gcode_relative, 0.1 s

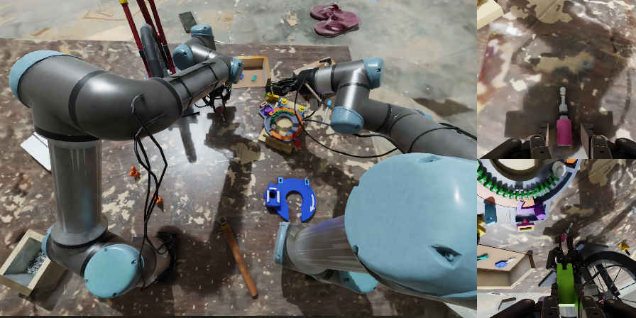R 565 -120 223, 35 73 -59, -72 61 32, 20. L 622 77 18, -38 -14 -91, -35 94 0, 42. Camera 82 12 780, 36 -3 -93, -1 -100 2

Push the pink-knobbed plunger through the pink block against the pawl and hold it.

T1 G91 G1 X0.0 Y0.0 Z0.0 A0.0 B0.0 C0.0 S0.0
T2 G91 G1 X-0.2 Y0.0 Z-0.7 A0.0 B0.0 C0.0 S38.6
